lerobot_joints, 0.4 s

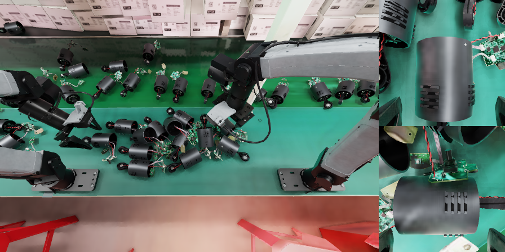R joints 50 105 74 -60 -2 -81, 205 -147 66, -4 1 -100, 76 65 -2, 80. L joints 10 81 37 -65 33 104, 139 333 55, -18 -58 -79, -98 4 20, 79. Camera -84 -5 560, 46 0 -89, 0 -100 0
{"right_j1.pos": 49.9, "right_j2.pos": 104.7, "right_j3.pos": 74.0, "right_j4.pos": -60.0, "right_j5.pos": -2.2, "right_j6.pos": -80.6, "right_grip.pos": 82, "left_j1.pos": 10.4, "left_j2.pos": 81.3, "left_j3.pos": 36.5, "left_j4.pos": -64.7, "left_j5.pos": 32.6, "left_j6.pos": 104.4, "left_grip.pos": 81}

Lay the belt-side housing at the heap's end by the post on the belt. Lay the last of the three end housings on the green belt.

{"right_j1.pos": 49.9, "right_j2.pos": 107.2, "right_j3.pos": 70.4, "right_j4.pos": -56.5, "right_j5.pos": -3.3, "right_j6.pos": -80.7, "right_grip.pos": 83, "left_j1.pos": 7.2, "left_j2.pos": 83.3, "left_j3.pos": 30.8, "left_j4.pos": -55.5, "left_j5.pos": 33.6, "left_j6.pos": 100.0, "left_grip.pos": 81}
